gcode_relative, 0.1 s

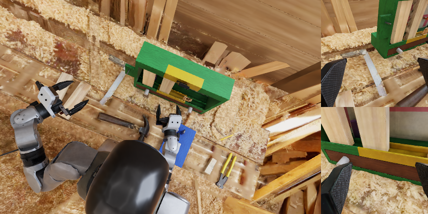R 309 -21 96, 86 46 -21, 46 -89 -7, 72. L 165 277 214, 90 -36 -24, -36 -93 6, 82. Camera 71 32 857, 28 -3 -96, 46 -87 16

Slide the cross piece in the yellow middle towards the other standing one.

T1 G91 G1 X0.6 Y2.7 Z-1.2 A-0.2 B0.0 C-0.1 S70.2
